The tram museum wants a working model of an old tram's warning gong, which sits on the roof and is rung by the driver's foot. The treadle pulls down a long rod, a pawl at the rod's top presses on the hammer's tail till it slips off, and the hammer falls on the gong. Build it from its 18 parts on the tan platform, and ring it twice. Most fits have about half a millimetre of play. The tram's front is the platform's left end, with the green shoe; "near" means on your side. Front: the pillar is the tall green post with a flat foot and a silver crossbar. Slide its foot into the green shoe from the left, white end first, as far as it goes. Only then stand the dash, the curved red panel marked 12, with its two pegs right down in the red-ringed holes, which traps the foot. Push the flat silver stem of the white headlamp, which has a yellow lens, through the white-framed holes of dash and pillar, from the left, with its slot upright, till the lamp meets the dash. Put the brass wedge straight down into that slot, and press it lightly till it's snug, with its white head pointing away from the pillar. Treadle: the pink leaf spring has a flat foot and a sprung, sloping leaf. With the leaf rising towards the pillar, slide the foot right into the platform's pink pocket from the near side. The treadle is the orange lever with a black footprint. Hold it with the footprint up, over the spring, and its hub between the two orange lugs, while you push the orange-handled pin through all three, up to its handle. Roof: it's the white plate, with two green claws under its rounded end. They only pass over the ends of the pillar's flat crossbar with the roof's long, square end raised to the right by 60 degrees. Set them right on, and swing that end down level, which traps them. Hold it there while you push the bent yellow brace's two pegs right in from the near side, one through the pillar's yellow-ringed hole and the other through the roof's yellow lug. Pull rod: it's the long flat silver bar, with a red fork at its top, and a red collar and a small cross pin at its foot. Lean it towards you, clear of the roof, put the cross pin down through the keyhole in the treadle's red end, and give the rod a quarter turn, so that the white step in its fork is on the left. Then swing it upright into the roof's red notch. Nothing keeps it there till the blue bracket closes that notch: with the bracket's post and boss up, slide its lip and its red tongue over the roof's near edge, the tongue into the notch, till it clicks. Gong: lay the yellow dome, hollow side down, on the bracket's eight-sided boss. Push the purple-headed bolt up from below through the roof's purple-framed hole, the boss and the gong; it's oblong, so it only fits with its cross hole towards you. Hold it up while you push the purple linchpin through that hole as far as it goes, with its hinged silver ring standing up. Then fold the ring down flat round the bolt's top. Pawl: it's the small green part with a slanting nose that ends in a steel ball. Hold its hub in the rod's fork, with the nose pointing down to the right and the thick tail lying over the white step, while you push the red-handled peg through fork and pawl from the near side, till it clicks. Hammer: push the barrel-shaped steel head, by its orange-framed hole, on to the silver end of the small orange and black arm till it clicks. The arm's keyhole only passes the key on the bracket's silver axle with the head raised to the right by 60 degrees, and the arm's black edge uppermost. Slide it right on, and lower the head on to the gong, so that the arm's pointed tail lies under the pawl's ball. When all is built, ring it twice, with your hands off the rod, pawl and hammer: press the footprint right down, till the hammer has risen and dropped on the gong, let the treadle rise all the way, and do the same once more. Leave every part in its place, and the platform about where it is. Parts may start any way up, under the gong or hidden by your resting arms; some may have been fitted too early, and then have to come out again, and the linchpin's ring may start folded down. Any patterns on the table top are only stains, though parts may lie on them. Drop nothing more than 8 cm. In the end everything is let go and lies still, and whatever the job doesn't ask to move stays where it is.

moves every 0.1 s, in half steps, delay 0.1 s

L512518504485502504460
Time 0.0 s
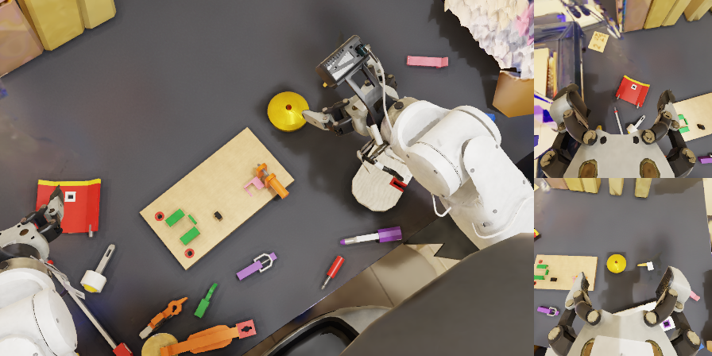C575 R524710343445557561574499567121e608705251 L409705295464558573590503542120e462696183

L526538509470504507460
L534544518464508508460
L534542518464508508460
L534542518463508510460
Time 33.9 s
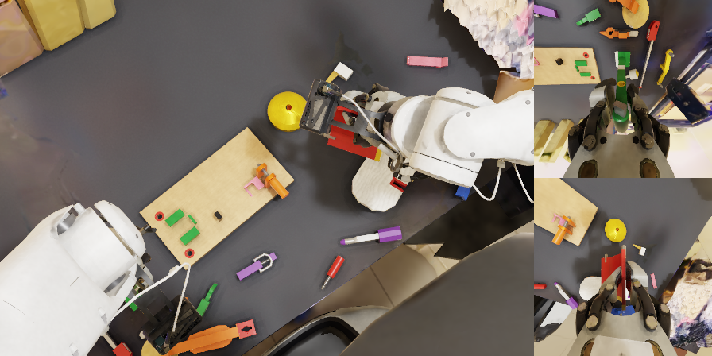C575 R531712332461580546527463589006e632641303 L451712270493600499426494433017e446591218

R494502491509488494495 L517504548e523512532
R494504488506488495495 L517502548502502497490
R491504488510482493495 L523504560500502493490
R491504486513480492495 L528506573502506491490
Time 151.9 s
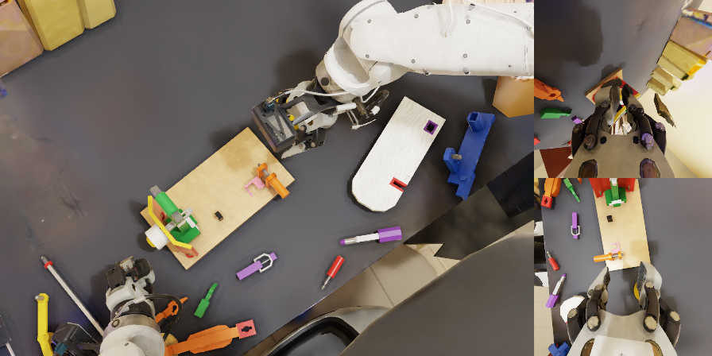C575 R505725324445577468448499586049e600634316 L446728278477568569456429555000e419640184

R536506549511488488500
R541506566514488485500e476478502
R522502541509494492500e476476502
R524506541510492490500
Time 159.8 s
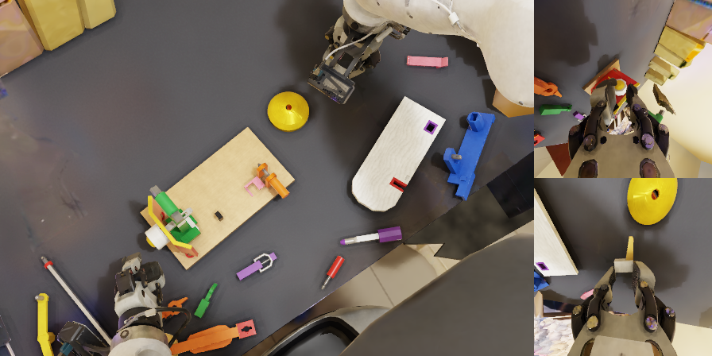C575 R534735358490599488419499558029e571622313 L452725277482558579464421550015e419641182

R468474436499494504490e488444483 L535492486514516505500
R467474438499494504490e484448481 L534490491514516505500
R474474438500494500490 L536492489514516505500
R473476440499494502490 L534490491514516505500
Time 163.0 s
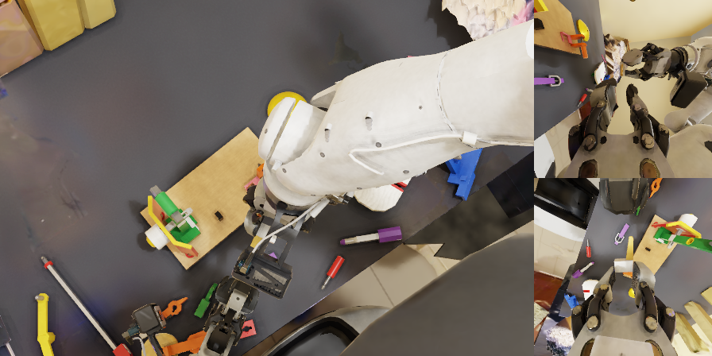C575 R502709285482597481410492542029e562585288 L493707268540499592508400496015e421652178

hold
hold
L510498520
L516496535501500498500
L516496532
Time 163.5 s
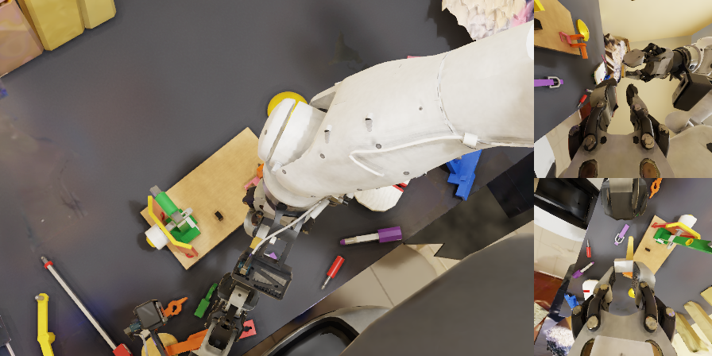C575 R502709285482597481410492542029e562585288 L495707272540499591508400495015e422653181

L511498526
L508500523
L509498522
L507500518503502500500e505512504
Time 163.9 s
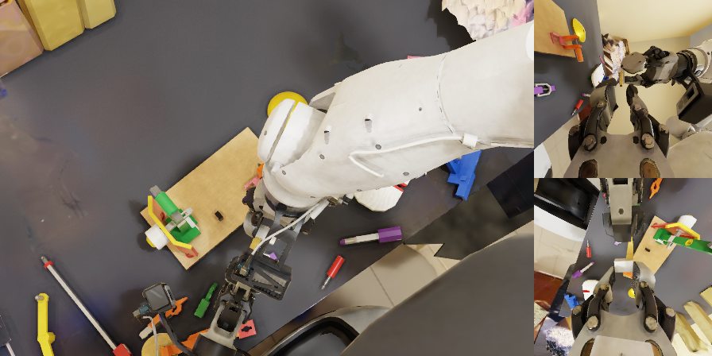C575 R502709285482597481410492542029e562585288 L497707276540498591507400495015e423655185

L503500512e504512498
L502502511
L506502512
L508500513
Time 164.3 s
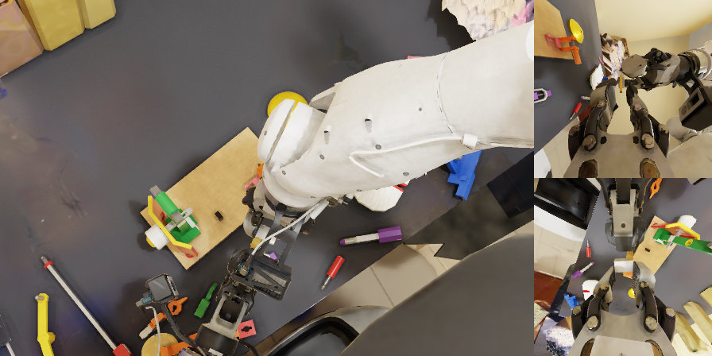C575 R502709285482597481410492542029e562585288 L498706279541497591507400494015e423656186

L506500512
L502500507500500500484
L500500503500500500484
L500502500499500502493
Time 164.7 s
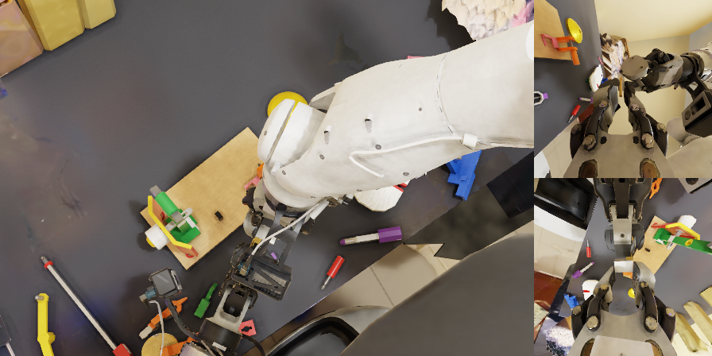C575 R502709285482597481410492542029e562585288 L498706280541497591507400494004e424657187

hold
hold
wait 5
R500500500499498502516
R500500500499498502516
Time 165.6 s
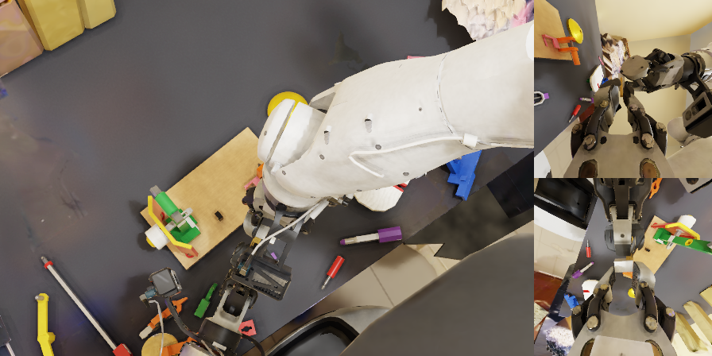C575 R502709285482597481409491541030e562585288 L498706280541498591508400494003e424657187

R500500500500500500514
hold
hold
hold
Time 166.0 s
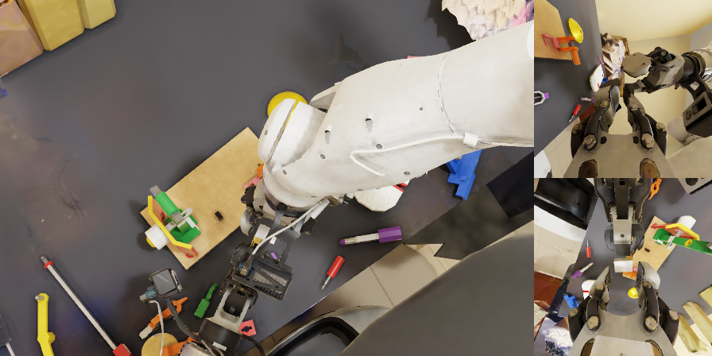C575 R502709285482597481409491542044e563584288 L498707280541498591508400494003e424657187

hold
R505474506
R510448510
R508430516
R508430516
R503458512
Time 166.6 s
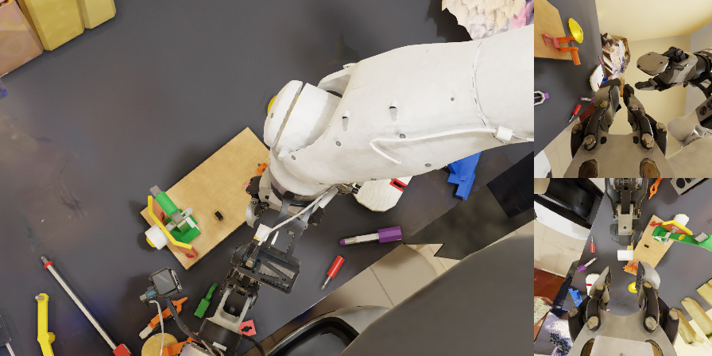C575 R505697287483597481409492541044e568580286 L498707280541498591508400494003e424657187

R499484504
hold
hold
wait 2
R502504501501496516481 L499498502494500485497
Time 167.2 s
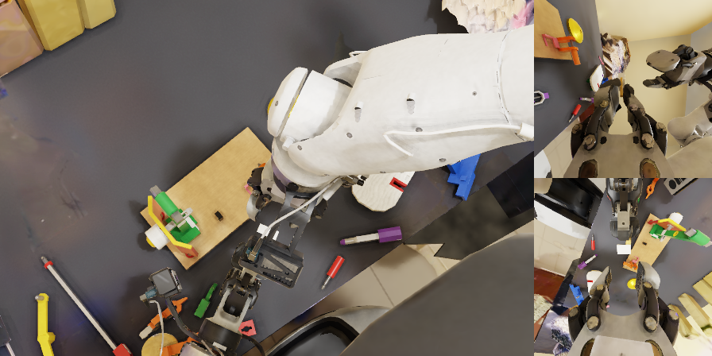C575 R505696287482597481409491541044e573579286 L498707280541498591508400494003e423656187

R504508501502492531481 L498498503486502472497
R513512500502492534488 L499496504483506470497
R514512498502490534500 L501496506484506471497
R514512498502490534500 L500496503493504482497e500508483
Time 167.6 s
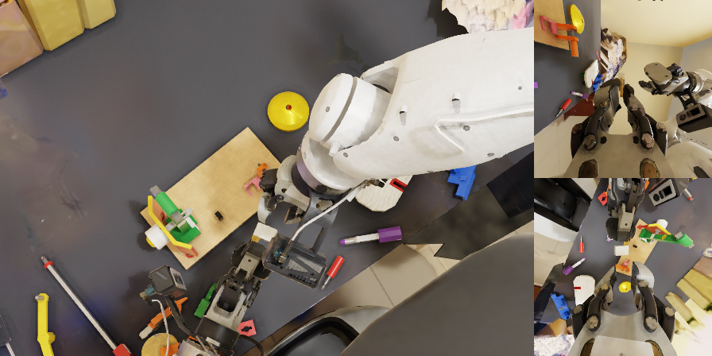C575 R505697288463591482411471535026e580580290 L498707281543499590488401505003e423656187

R514514498501492536500 Le502516477
R512516497499492534500
R515516496500492533500
R514516498502492534500
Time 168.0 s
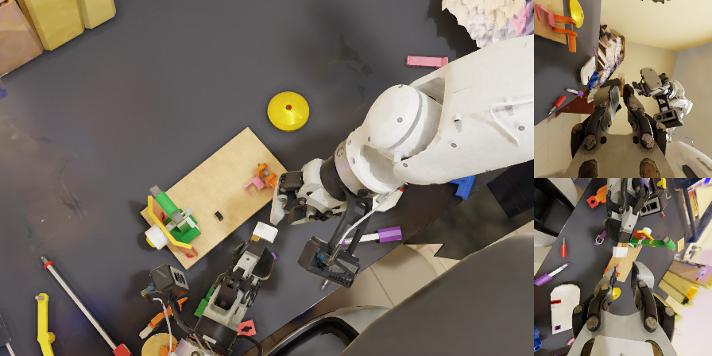C575 R506699288439577480421444526026e592586298 L498706281544499590483402507003e423657185

R514518498502490534500
R516518499500490533500 Le502510484
R516518499500492533500 Le502512481
R514518501500492533500
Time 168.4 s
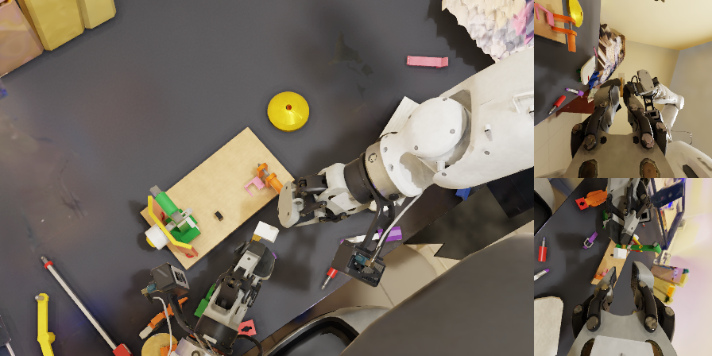C575 R507701288423559476437424519026e597595304 L498706281544499590484402507003e423658184

R514520501500492533500
R513520502502492534500
R513520502502492534500
R513520502502492531500e535584526
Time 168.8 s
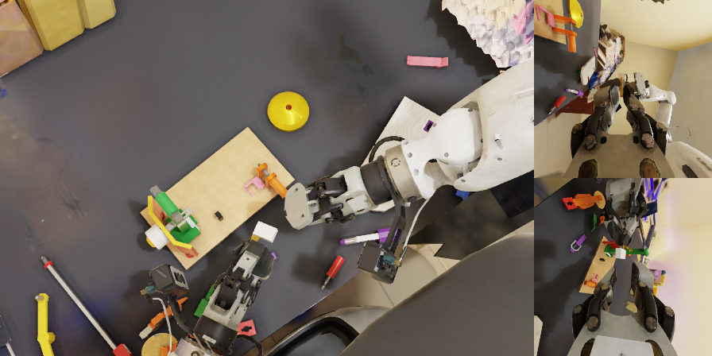C575 R509702288412537471458410513026e601608310 L498706281544499590484402507003e424658183

R513520502502492531500e544590521 Le502510484
R506512505499498522500 Le503510482
R508514503500496520500
R507510500503492530500e531576506
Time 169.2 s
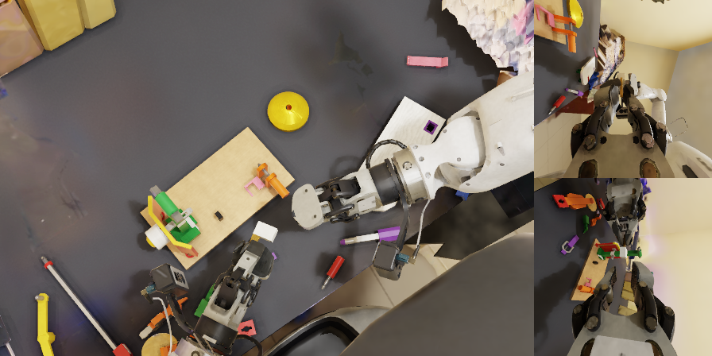C575 R510704288408520467476403510026e607622313 L498706281544499590483402507003e424659181

R509516502501494518500e540568500
R506510505500500507500
hold
hold
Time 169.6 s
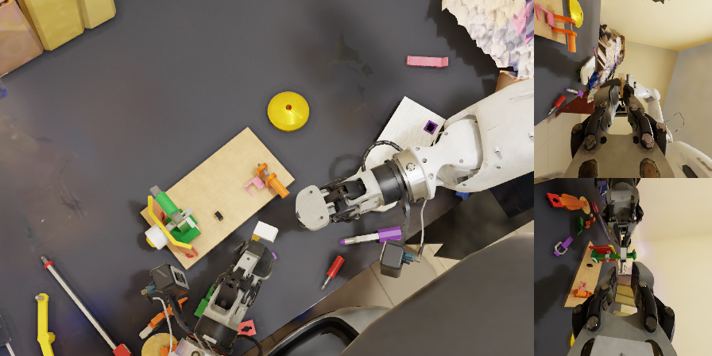C575 R511706288407512465484402508026e611630314 L498706281544499590484402507003e424659181

hold
hold
R481502496
R466504489
R466504485500500497500e502522501
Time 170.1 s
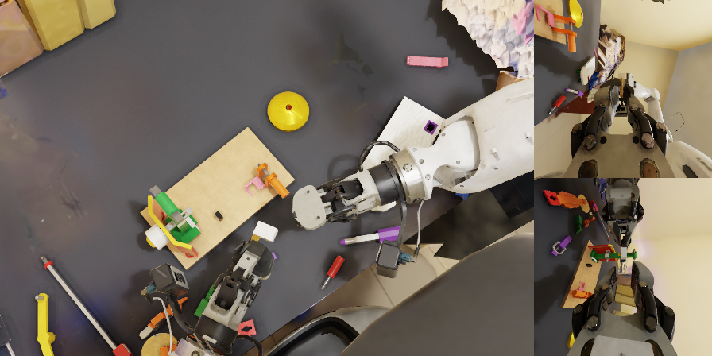C575 R508706288407512465484402508026e610631314 L498706281544499590484402507003e424660181

R475506486e515528496
R479500492
R480502490
R483504492
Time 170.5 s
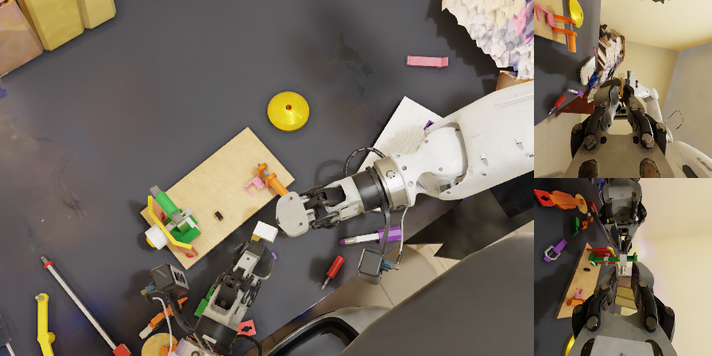C575 R503707286407513466483402508026e610635314 L498706281544499590484402507003e424660181

R489502494e512520497
R489502494e519524494
R488500496
R488502493
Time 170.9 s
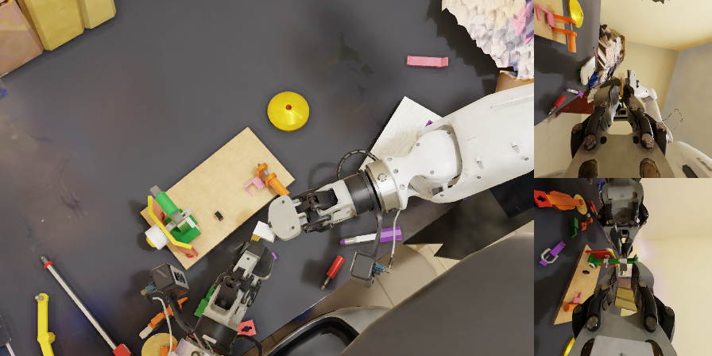C575 R501707285407513466483402508026e610637314 L498706281544499590484402507003e424660181

R489504494
R494502495500498500475
R498502499500500500475e507508498
R498502499500500500487e510508497
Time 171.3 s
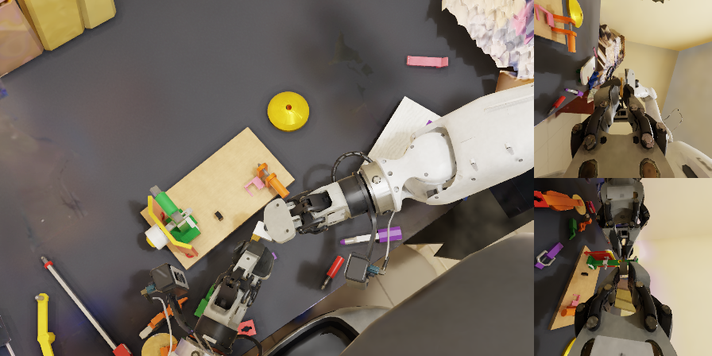C575 R499707284407513465483402508012e609638314 L498706281544499590484402506003e424660181

R501500498500500500489
R501500498500500500489
R501500498500500500489
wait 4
L500500500500500500514
L500500500500500500513
